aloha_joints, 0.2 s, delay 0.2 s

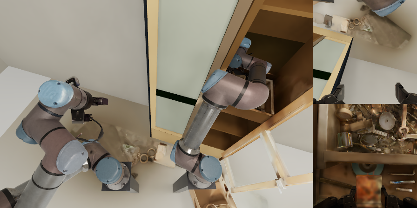R joints 58 -57 77 -110 -90 -104, 664 -511 124, 0 1 -100, -95 30 0, 43. L joints 49 -146 113 -78 -73 -36, 261 303 418, 45 0 -89, 1 100 0, 87. Camera -136 33 1062, 52 -2 -86, -2 -100 1
[0.858, -2.548, 1.976, -1.359, -1.273, -0.637, 1.00, 1.008, -0.991, 1.336, -1.912, -1.572, -1.814, 0.49]

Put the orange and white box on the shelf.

[0.858, -2.548, 1.976, -1.359, -1.273, -0.637, 1.00, 1.008, -0.897, 1.432, -2.100, -1.572, -1.797, 0.04]
